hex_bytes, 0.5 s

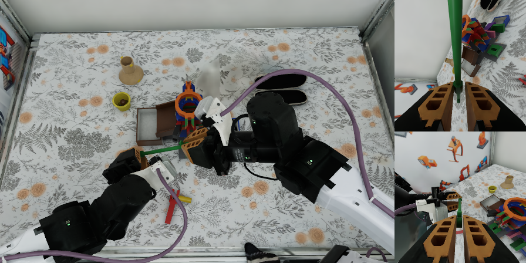R -23 566 228, -90 40 17, 32 33 89, 8. L -136 643 235, 10 48 87, 48 74 -46, 15. Camera 845, -1 91 42, 100 1 0

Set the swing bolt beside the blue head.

80B7FC7F38038127F0FFF7FF8018098128137F4BA7
